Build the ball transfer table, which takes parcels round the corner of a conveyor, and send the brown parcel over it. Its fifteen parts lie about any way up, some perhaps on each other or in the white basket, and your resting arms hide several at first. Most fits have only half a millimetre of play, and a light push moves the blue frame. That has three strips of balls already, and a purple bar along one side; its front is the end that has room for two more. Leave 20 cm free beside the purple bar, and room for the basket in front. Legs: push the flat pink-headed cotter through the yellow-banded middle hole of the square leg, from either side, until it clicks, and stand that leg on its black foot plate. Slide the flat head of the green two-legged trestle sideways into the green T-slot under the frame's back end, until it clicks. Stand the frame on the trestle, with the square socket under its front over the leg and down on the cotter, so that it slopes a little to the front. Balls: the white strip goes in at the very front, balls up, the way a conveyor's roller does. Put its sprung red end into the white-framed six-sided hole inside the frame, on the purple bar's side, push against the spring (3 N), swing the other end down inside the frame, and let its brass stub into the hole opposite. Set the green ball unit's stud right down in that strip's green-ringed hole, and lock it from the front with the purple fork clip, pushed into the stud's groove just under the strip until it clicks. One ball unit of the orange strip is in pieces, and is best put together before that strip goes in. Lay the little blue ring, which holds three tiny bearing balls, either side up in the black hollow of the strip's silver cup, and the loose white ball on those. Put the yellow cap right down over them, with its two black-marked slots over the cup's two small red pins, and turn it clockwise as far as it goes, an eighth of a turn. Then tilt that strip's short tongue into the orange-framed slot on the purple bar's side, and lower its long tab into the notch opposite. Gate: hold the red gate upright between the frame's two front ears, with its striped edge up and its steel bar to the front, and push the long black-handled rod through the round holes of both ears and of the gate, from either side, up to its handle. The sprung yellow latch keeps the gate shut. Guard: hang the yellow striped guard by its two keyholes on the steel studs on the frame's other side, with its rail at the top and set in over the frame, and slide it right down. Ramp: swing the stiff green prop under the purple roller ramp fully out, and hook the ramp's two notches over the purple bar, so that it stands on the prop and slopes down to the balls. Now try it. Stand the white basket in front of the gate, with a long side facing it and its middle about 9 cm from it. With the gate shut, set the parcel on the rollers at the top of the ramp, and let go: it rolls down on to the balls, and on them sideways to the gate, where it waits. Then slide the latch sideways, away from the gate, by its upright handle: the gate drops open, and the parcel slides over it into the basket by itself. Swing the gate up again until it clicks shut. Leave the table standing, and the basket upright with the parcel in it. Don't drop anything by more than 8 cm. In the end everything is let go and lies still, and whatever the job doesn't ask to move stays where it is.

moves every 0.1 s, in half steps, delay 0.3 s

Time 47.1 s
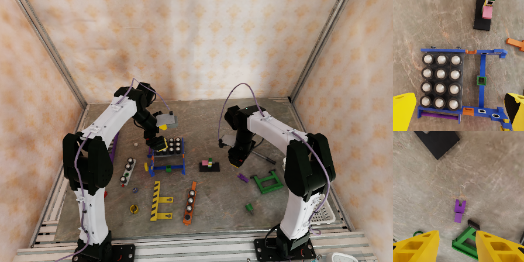C551 R550683359504600492561504579036 L474670378547588501513495401092

R534486492512530502500 L486554506481506467500
R532490493512530502500 L485556508486504466500
R533494489513532500500 L487556508491504463500
R543500482511536499500 L481564515492504460500
